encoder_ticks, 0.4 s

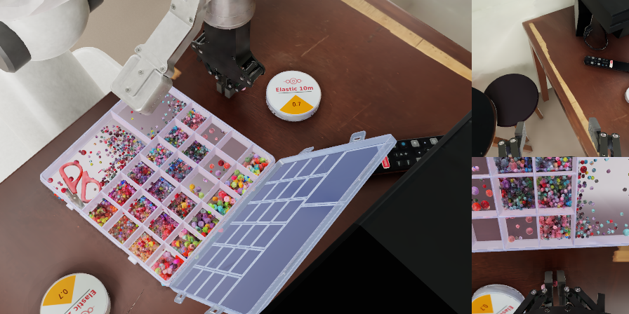R joints 87 -11 -121 -89 -76 -58 14, 233 104 16, 0 0 -100, -100 -6 0, 5. L joints 51 32 -77 -125 -31 44 -69, 255 441 285, 75 -29 -59, -37 -93 -1, 71. Camera 491 -169 555, -30 34 -89, 74 67 0
3039,1925,674,1035,1184,1386,2210,5,2632,2417,1170,624,1699,2553,1265,71

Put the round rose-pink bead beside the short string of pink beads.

3028,1925,674,1041,1174,1386,2208,20,2632,2417,1170,624,1699,2553,1265,71
